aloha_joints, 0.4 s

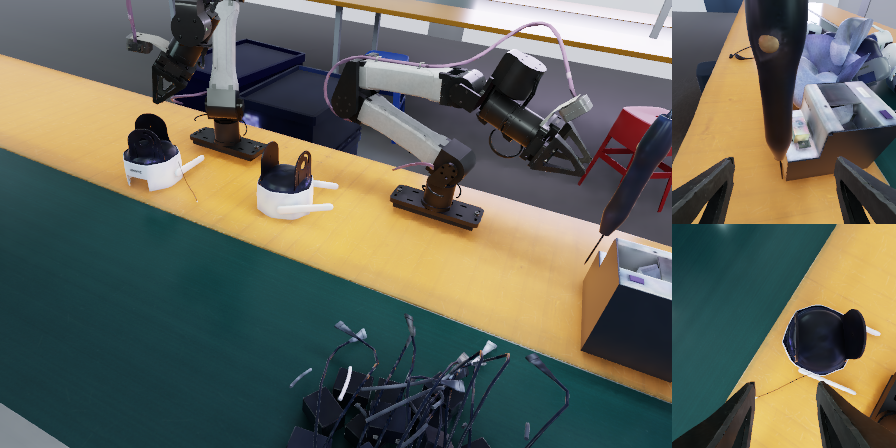R joints 27 68 66 -83 33 85, 207 -275 224, 31 -45 -84, -85 -52 -4, 40. L joints 82 16 21 -23 1 -3, 39 512 224, 17 94 -30, 99 -16 6, 65. Camera 881 421 580, -75 -32 -58, -44 90 7
[1.425, 0.271, 0.371, -0.401, 0.026, -0.049, 0.73, 0.476, 1.186, 1.158, -1.457, 0.570, 1.481, 0.44]

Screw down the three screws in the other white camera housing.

[1.439, 0.272, 0.378, -0.439, 0.031, -0.051, 0.73, 0.474, 1.194, 1.148, -1.487, 0.601, 1.480, 0.44]
